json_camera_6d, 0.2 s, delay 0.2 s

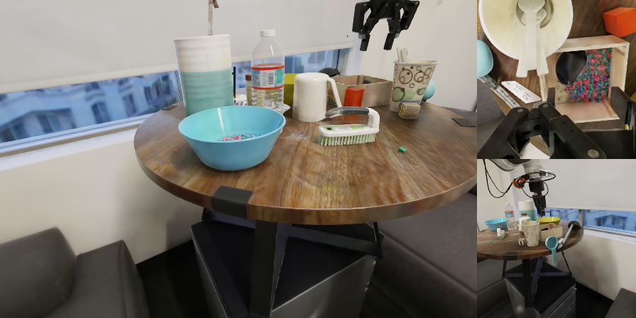R 344 -280 587, 3 84 54, -99 8 -7, 57. Camera 193, -6 -88 -47
{"arm": {"position": [0.344, -0.280, 0.587], "rotation": [0.100, 0.533, -0.840, -0.995, 0.077, -0.069], "gripper": 0.057}}

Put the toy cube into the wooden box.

{"arm": {"position": [0.336, -0.304, 0.518], "rotation": [-0.016, 0.617, -0.787, -0.998, 0.039, 0.051], "gripper": 0.057}}
